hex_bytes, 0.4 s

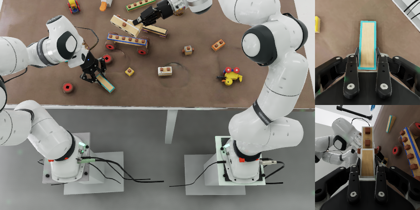R -93 962 753, -89 18 -42, 5 95 30, 32. L -261 1133 567, 38 87 -31, -65 1 -76, 32. Camera 1153, 0 93 36, 100 0 0

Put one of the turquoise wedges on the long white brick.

800800800800800800FFF7FC7FE7FD800800800FFF
